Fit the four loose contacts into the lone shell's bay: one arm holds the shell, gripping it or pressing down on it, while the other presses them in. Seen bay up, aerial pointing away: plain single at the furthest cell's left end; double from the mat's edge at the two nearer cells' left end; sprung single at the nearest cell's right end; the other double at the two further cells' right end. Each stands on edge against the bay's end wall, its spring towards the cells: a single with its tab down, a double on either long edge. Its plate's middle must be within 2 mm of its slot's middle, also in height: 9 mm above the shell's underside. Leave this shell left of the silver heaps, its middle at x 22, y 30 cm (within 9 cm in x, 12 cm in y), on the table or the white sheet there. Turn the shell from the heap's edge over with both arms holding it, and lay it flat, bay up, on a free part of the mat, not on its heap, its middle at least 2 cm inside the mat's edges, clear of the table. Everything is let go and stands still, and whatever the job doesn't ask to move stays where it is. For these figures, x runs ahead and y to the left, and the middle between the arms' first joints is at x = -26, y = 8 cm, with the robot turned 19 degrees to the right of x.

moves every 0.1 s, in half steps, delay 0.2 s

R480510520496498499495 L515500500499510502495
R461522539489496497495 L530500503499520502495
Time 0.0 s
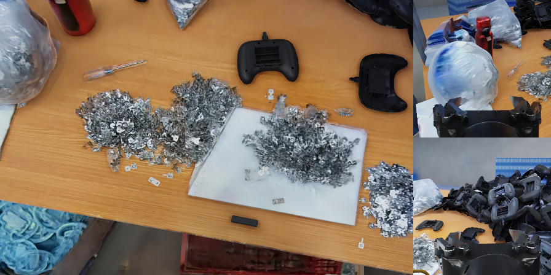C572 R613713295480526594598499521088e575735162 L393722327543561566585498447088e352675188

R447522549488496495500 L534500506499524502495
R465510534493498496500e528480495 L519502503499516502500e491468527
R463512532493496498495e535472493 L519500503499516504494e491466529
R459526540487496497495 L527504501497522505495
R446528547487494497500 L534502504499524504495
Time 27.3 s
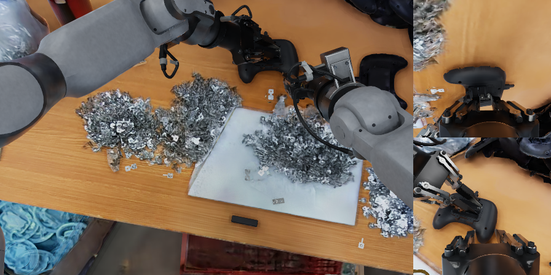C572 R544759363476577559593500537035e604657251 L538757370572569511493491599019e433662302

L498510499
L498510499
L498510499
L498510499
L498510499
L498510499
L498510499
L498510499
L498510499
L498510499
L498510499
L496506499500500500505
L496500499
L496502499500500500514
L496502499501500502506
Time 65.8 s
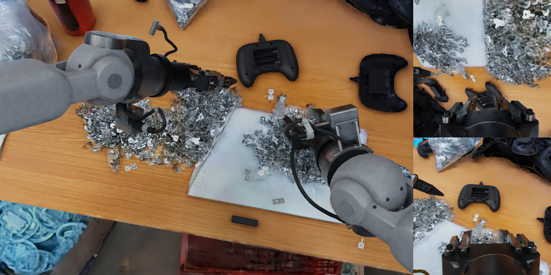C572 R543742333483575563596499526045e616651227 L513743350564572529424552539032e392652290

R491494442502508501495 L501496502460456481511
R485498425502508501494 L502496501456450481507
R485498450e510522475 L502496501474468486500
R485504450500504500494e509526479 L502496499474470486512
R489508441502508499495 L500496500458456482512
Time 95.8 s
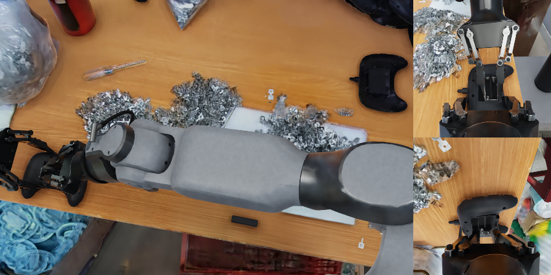C572 R426756308429570509482494402019e561671281 L429760310563577490485500401067e351661242

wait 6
R500504500
R500510500
R500514500
R499512498e505526497
R499512498e505530497
R499518498
R499516498
R499514498
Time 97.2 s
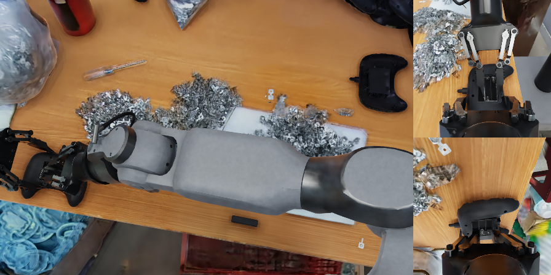C572 R426758309429569509482494402019e561675280 L429760310563577490485500401067e351661242

R501514498
R501514498
R501514498
R501514498
R501514498
R501514498
R501514498
R501514498
R501514498
R501514498
R501514498
R501514498
R501518498
R501522498
R501522498
R501522498 L501502498
R501522498 L501502498
R503522497 L503502495
R503522497 L503502495
R503522497 L503502495
R503520497 L503502495
R503520497 L503502495
R503522497 L503502495
R503522497 L503502495
R503520497 L503502495
R503520497 L503502495
R503522497 L503502495
R501510498 L503502495
R499498498 L503502495
R500488500 L503502495
R498478501 L503502495
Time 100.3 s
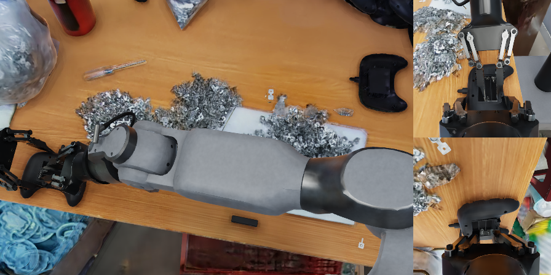C572 R425758309428569509482494402019e561675280 L428760310563577490485500401067e351661242

R496482501 L503502495
R495486503
R495490503
R495490503
R495490503
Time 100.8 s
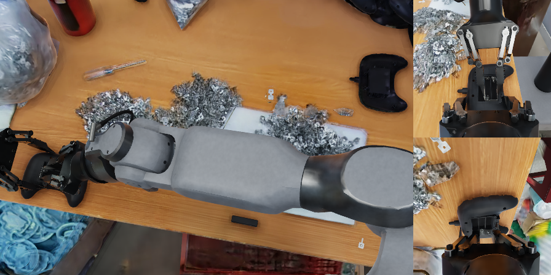C572 R426756308430570508482493402019e561674281 L429760310563577490485500401067e351661242

R496492501
R496496501
R496496501
R496496501
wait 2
R499500496
R501502496499502502500
R501502496
R499504496
R499504496
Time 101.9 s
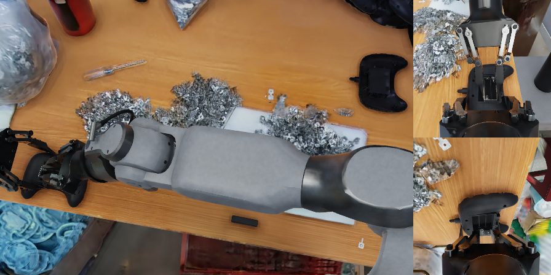C572 R426755309429570509481494402019e561674281 L429760310563577490485500401067e351661242

R501504496
R501504496
R501504496
R501504496
R499504498
R499502498
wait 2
R501504498
R501504498
R501504498
R501504498
R501504498
R501504498
R501504498
R501504498
R501504498
R501504498
R501504498
R501504498
R501504498
R501504498
R501504498
R503504495
R503506495
R503506495
R503506497
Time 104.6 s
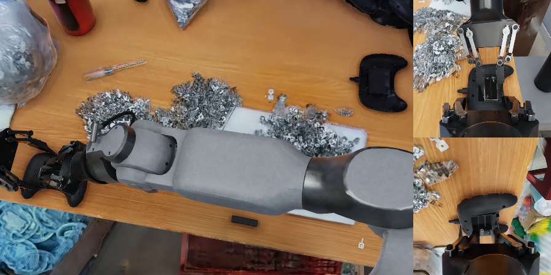C572 R425756308428569509481493402019e562675280 L429760310563577490485500401067e351661242

R503506497
R503506497
R503506497
R503506497
R503506497
R503506497
R503506497
R503504497
R503506497
R503506497
R503506497
R503508497
R505508497
R505514497
R503518497
R505522497
R505526497
R505530497e501526496
R505534497e499528496
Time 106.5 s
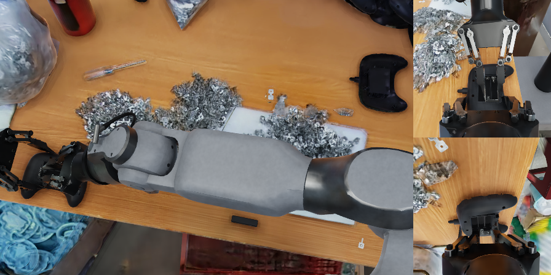C572 R425756308428568509481493402019e562675280 L429760310563577490485500401067e351661242

R505534495
R505534495
R505532497
R505532497
R505532495
R505532495
R505532497
R505532497
R505532495
R505532495
R505532497
R505532497
R505532495
R503522497
R501510498
R501500498
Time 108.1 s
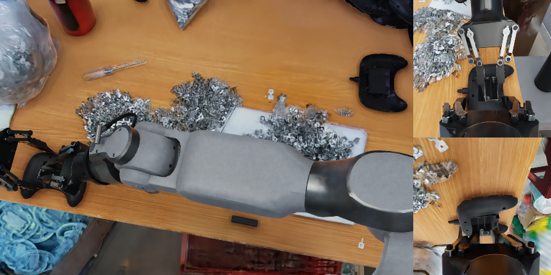C572 R425756308427568509482493402019e563677280 L428760310563577490485500401067e351661242

R499490498
R500492500
R500494500
R503496503
R503496503
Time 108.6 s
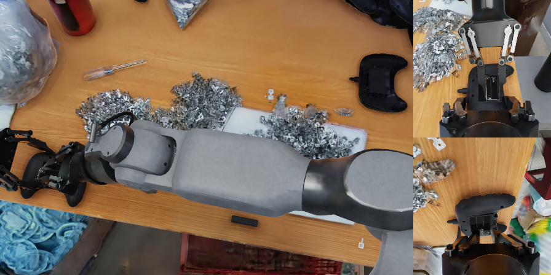C572 R425756308429569509481493402019e562677280 L428760310563577490485500401067e351661242

R501496504
R501496504
R503496503
R501498504
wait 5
R503506503502498499500
R505510505502496499500
R505508505
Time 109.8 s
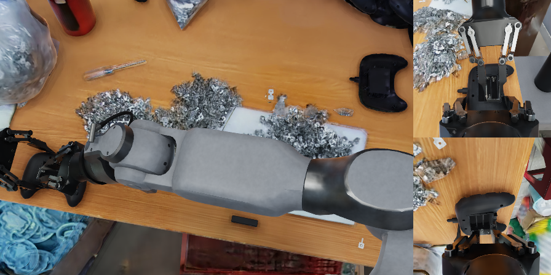C572 R425755308428569508482493402019e562676280 L428760310563577490485500401067e351661242

R504506501
R502504499
R502504499
R502504499
R502504499
R502504499
R502504499
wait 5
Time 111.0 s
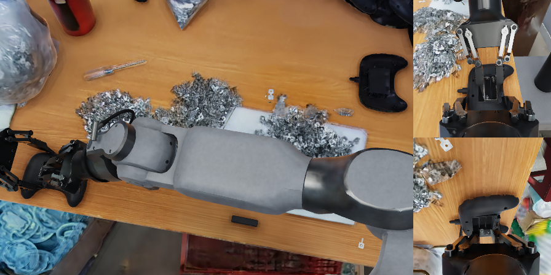C572 R426756309429569508483494402019e562676280 L429760310563577490485500401067e351661242

hold
R499500498
R499502496
R499508498
R499514498
R499512498
R500514500
R499516498
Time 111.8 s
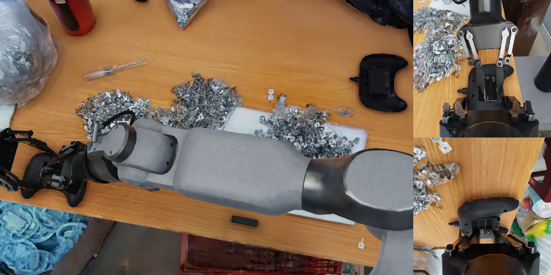C572 R426757308428569508483494402019e562677280 L429760310563577490485500401067e351661242

R499516498
R499514498
R499514498
R499514498
R499514498
R499514498
R499514498
R501514498
R501514498
R499514498
R499514498
R501514498
R501514498
R501514498
R499518498
R499522498
R501520498
R501520498
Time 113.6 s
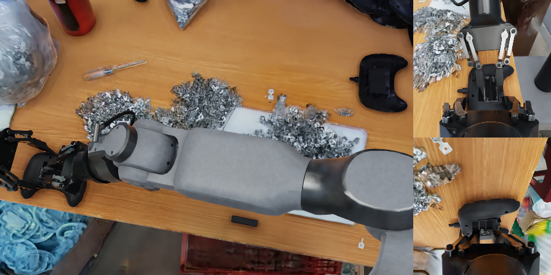C572 R425758309428569508483494402019e562677280 L428760310563577490485500401067e351661242

R501520498 L501502498
R501520498 L501502498
R501520498 L503502495
R503520497 L503502495
R503520497 L503502495
R503520497 L503502495
R503520497 L503502495
R503520497 L503502495
R503520497 L503502495
R503520497 L503502495
R503520497 L503502495
R503516497499500496505 L503502495
R501512498 L503502495
R502508499 L503502495
R502506499 L503502495
R502506499499500498514 L503502495
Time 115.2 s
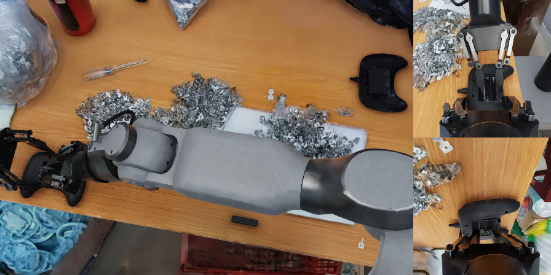C572 R425758309428569508484494402019e562677280 L428760310563577490485500401067e351661242

R502506499499500498506 L503502495
R501506498 L503502495
R500506494 L503502495
R500506494 L503502495
R500506494 L503502495
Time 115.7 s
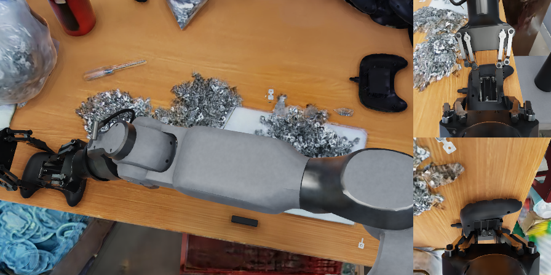C572 R425758310428569508483494402025e562677280 L428760310563577490485500401067e351661242

R500506494 L503502495
R500506494 L503502495
R500506494 L503502495
R500506494 L503502495
R500506494 L503502495
R500506494 L503502495
R500506494 L503502495
R500506494 L503502495
R500506494 L503502495
R500506494 L503502495
R500506494 L503502495
R500506494 L503502495
R500506494 L503502495
R505506495 L503502495
R507504494 L503502495
R511504493 L503502495
R513504493 L501502496
R509504496
R507506496
R505504497
R505504497
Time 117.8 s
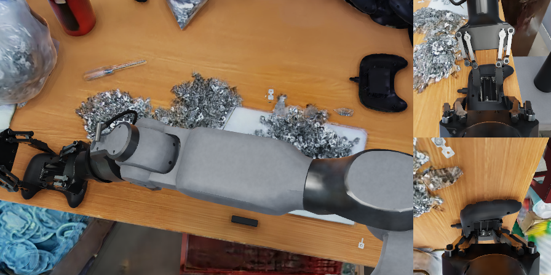C572 R427758309428569508483494402024e563677280 L429760310563577490484500401067e351661242

R503504497
R503504497
R503504497
R503504497
R501504498
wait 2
R506502498
R508502498
R510502497
R510502497
R508502498 L497502503
L497502503
L497500503
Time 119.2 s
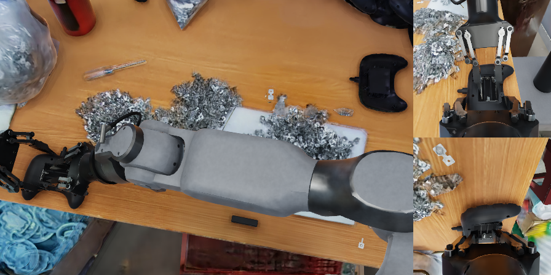C572 R429758308429570508483494402023e564676279 L429760310563577489484499401067e351661242

L497500503
L497502503
L497502503
L497500503
L497500503
L497500503
L497502503
L497502503
L497500503
L497500503
R500490500 L497500503
R500482500 L497500503
R493480498506502500495
R483478496513504501495 L497502503
R481480497513502501490 L497502503
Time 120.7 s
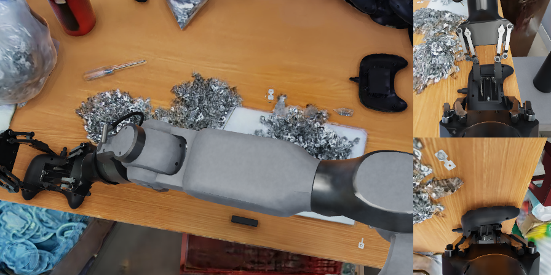C572 R430758308430571508483494402023e565676279 L429760309563577489484499401067e351661242

R485484498507500502492 L497500503
R490486501502500501495 L497500503
R493486504 L497502503
R491486506 L497502503
R491486506 L497500503
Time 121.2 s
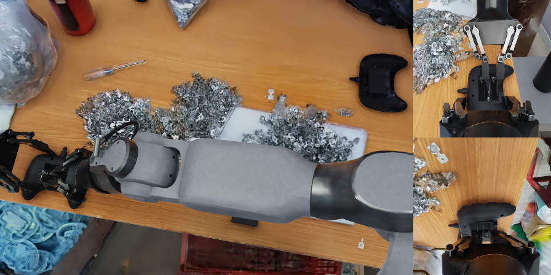C572 R429757307431571513482500402012e564676279 L429760310563577489484499401067e351661242

R493490506 L497500503
R497494505 L497502503
R499496504 L497502503
R499498504 L497500503
L497500503
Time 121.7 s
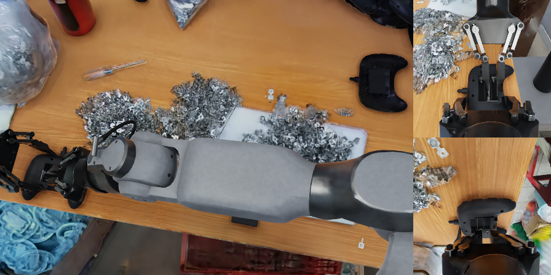C572 R428756307430570513482500402012e564675279 L429760310563577489484499401067e351661242

L497502503
hold
L497500503
L497500503
L497502503
L497502503
L497500503
R498500499 L497500503
R494500500 L497502503
R494500502 L497502503
R494502502 L497500503
L497500503
L497502503
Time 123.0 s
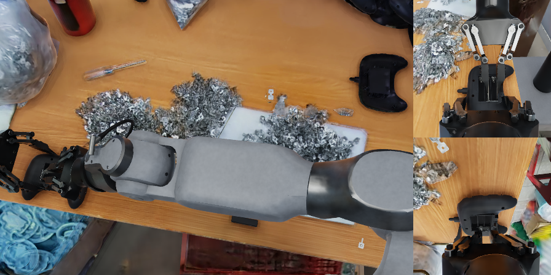C572 R426755307430570513482500402012e563675280 L429760310563577489484499401067e351661242

hold
L497500503
L497500503
L497502503
L497502503
L497500503
L497500503
L497502503
hold
L497500503
L497500503
R501500502 L497502503
R501502502 L497502503
R501504502 L497500503
R498504501 L497500503
R500506500 L497502503
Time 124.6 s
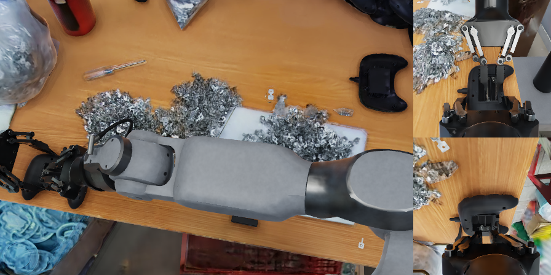C572 R426756308430570514481500402012e563676280 L429760310563577489484499401067e351661242

R500508500
R499508498 L497500503
R499508498
R499508498
R499508498
R499508498
R499508498
R501508498
R501508498
R501508498
R501508498
R501508498
R501508498
R501508498
R501508498
R501508498
R501510498
R499512498
R499512498
R501514498
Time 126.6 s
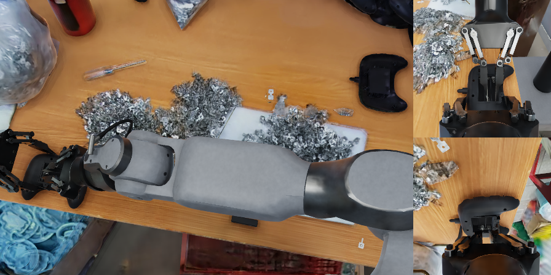C572 R426756308430570514481500402012e563676280 L429760310563577489484499401067e351661242

R501514498
R501510498
R501510498
R501508498
R501508498
R501508498
R501508498
R501508498
R501508498
R501508498
R501508498
R501508498
R501508498
R503504497
R505498497
R509488496
R513478495
R515454496
R516434498
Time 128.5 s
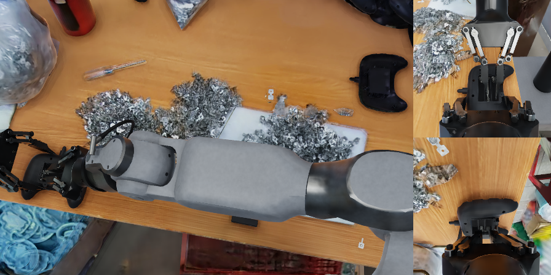C572 R427756307430570513481500402012e564676279 L429760310563577489484499401067e351661242

R538452494499502498500
R558480485498506492500
R570494482495508489500e541450483
R542492485497502495500e518446491
R546492492500504492500
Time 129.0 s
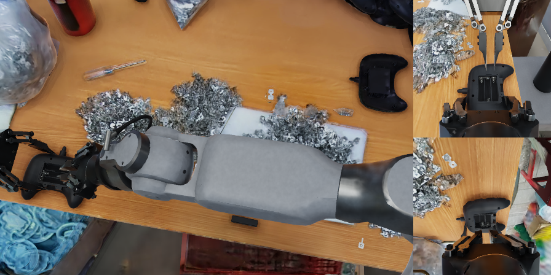C572 R437748306434573514478498403012e572669277 L429760310563577489484499401067e351661242

R562494484495506489500
R570490484495506489500
R543494491498504494500e515444486
R543494489498504494505e511434485
R562494486497504488505
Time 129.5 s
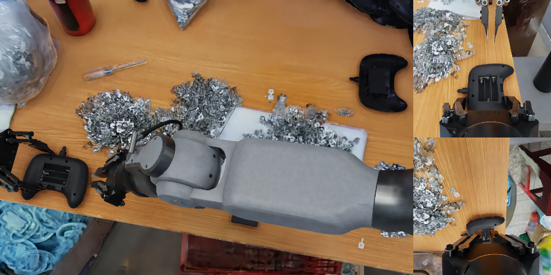C572 R451746303440579514472496404012e580659272 L429760310563577489484499401067e351661242

R573494487497506488500
R543494489498504494500
R545496488498504492500e507442480
R560494484496506491500e507426471
R573490487497508488500
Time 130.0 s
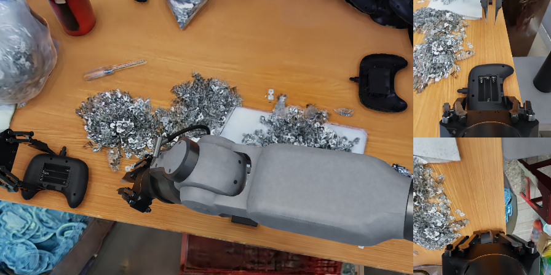C572 R465745300447583514468496406016e585649267 L429760310563577489484499401067e351661242

R545494490498504492500
R543496489496504493500
R560494484496506491500e508442467
R570492484495508489500e506430459
R545492490498504492500
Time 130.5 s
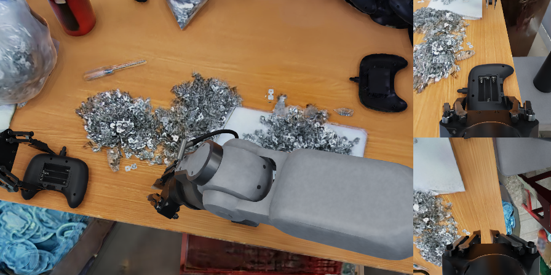C572 R479744296455588514462495408016e589638260 L429760310563577489484499401067e351661242

R547496490498504492506
R562498484496506491506e505454464
R570496484496506491500e502444458
R545496490498504492500
R545500490498504494500
